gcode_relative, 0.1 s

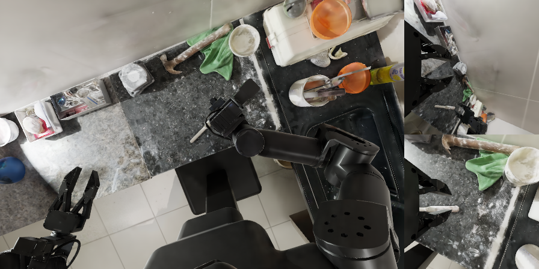R 293 -151 53, 13 -1 -99, -90 -42 -11, 43. L 244 297 290, 75 -48 -45, -53 -85 1, 43. Camera 286 -99 880, -9 6 -99, -34 -94 -3

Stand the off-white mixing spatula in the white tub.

T1 G91 G1 X-6.3 Y0.7 Z-1.5 A0.2 B1.7 C0.1 S43.8
T2 G91 G1 X0.0 Y0.0 Z0.0 A0.0 B0.0 C0.0 S43.4
